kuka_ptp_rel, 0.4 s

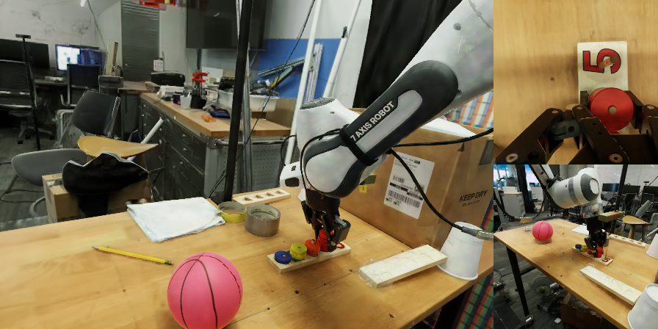R joints -3 17 -3 -120 -25 136 -76, 571 -116 29, -1 -31 -95, -100 4 0, 36. Camera 143 413 406, 80 -52 -30, -52 -85 10

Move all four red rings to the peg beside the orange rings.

PTP_REL {A1 -0.19, A2 0.04, A3 0.13, A4 0.27, A5 0.44, A6 -0.34, A7 -0.51}
GRIP(63.4)
